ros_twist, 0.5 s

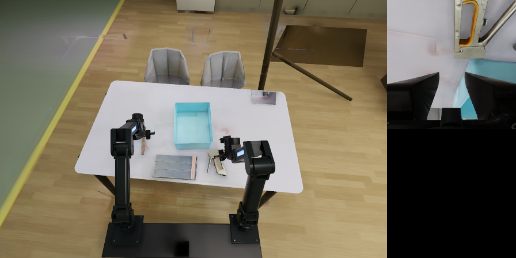R 378 -224 132, 49 8 -87, -16 99 0, 33. L 532 292 59, 24 3 -97, -6 100 2, 42. Camera -152 -27 1216, 54 -1 -84, -1 -100 0

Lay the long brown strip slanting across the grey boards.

right_twist: {linear: {x: 0.000, y: 0.000, z: 0.000}, angular: {x: 0.00, y: 0.00, z: 0.00}}
right_gripper: {position: 0.033}
left_twist: {linear: {x: 0.007, y: 0.012, z: 0.000}, angular: {x: 0.01, y: -0.01, z: 0.01}}
left_gripper: {position: 0.042}
